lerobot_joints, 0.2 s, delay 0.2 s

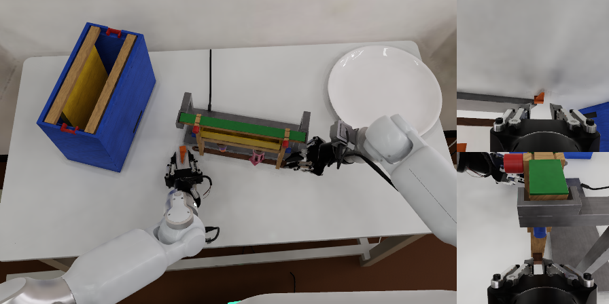R joints -22 48 -25 72 17 -17 -54, 525 -130 57, 14 61 -78, 98 -22 0, 16. L joints 32 -58 45 -86 115 6 56, 572 138 23, 86 11 -50, -13 99 0, 34. Camera 108 26 1081, 40 -1 -91, -2 -100 0
{"right_j1.pos": -22.1, "right_j2.pos": 47.5, "right_j3.pos": -24.6, "right_j4.pos": 71.6, "right_j5.pos": 16.6, "right_j6.pos": -17.0, "right_j7.pos": -54.4, "right_grip.pos": 17, "left_j1.pos": 31.6, "left_j2.pos": -58.2, "left_j3.pos": 44.6, "left_j4.pos": -85.6, "left_j5.pos": 114.9, "left_j6.pos": 5.9, "left_j7.pos": 56.2, "left_grip.pos": 38}

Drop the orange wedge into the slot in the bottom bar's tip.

{"right_j1.pos": -22.1, "right_j2.pos": 47.5, "right_j3.pos": -24.6, "right_j4.pos": 71.6, "right_j5.pos": 16.6, "right_j6.pos": -17.0, "right_j7.pos": -54.4, "right_grip.pos": 0, "left_j1.pos": 31.0, "left_j2.pos": -59.7, "left_j3.pos": 44.6, "left_j4.pos": -82.1, "left_j5.pos": 114.7, "left_j6.pos": 6.4, "left_j7.pos": 54.1, "left_grip.pos": 37}
